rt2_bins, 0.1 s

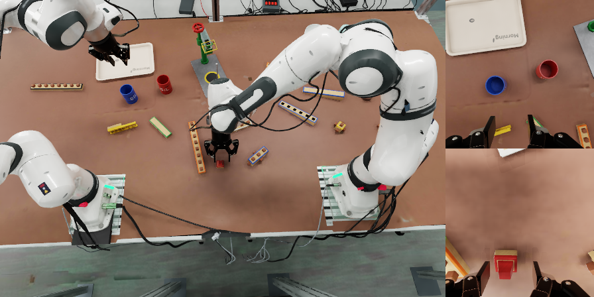R 115 3 33, -49 1 -87, -2 -100 0, 58. L 423 369 303, 19 -1 -98, -1 -100 1, 45. Camera -257 11 1030, 39 -1 -92, -5 -100 -1

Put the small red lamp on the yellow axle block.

0 128 128 128 128 128 128 92 128 128 128 128 128 128 129
